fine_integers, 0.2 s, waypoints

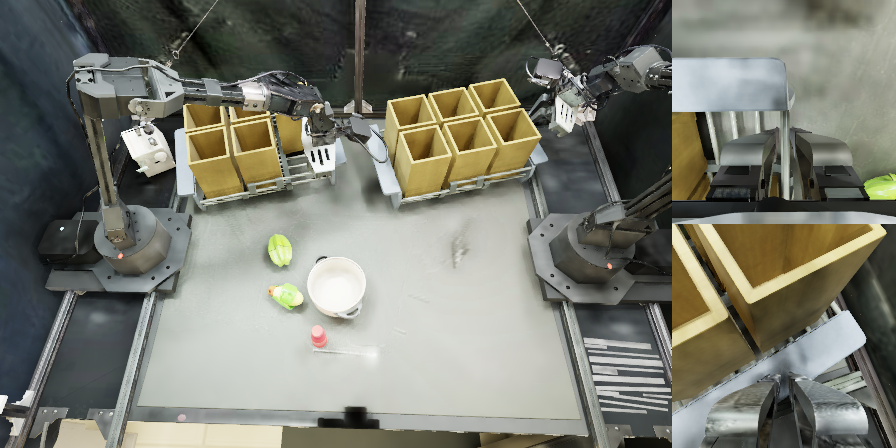R 313 -395 95, 22 50 -84, 95 -30 8, 5. L 189 93 63, 0 -1 -100, -97 -25 0, 8. Camera -380 9 831, 49 4 -87, 4 -100 -3
31264,-39494,9486,-22156,-16702,-7235,534,18851,9268,6291,24827,-19205,130,798

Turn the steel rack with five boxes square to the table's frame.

31464,-39487,9286,-22114,-16729,-7202,568,19051,9275,6291,24868,-19151,116,0
